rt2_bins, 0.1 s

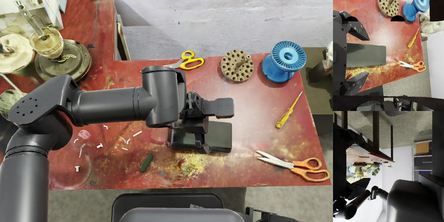R 101 -65 69, 24 97 0, 0 0 100, 90. L 340 -139 86, -4 -42 -91, -99 11 0, 108. Camera 150 8 844, 33 0 -94, 0 -100 0

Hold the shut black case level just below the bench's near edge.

0 128 130 128 128 128 128 43 127 128 128 128 128 128 0
